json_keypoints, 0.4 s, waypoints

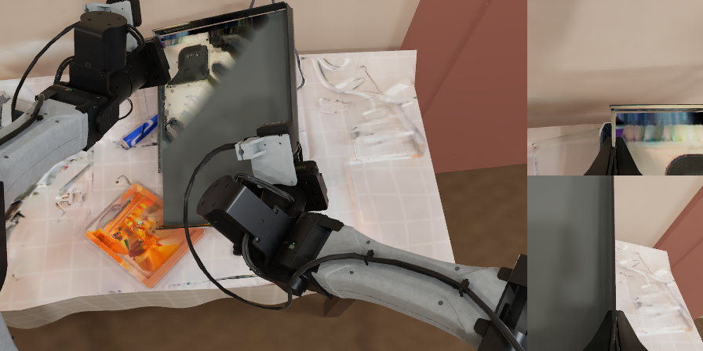R 328 -64 151, 90 -22 -38, -6 -92 39, 2. L 524 149 111, 78 -28 -57, -5 -92 38, 2. Camera 4 -4 859, 38 -2 -93, -1 -100 2
{"right": {"points": [219.9, -37.9, 196.4, 328.5, -54.0, 146.7, 327.2, -74.2, 155.2]}, "left": {"points": [430.8, 182.3, 179.5, 523.2, 138.6, 115.7, 524.4, 159.1, 107.2]}}

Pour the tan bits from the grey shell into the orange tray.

{"right": {"points": [218.3, -35.3, 197.7, 326.0, -55.1, 147.6, 324.9, -73.1, 156.4]}, "left": {"points": [425.9, 185.7, 171.3, 516.6, 139.7, 106.9, 517.7, 157.9, 98.5]}}
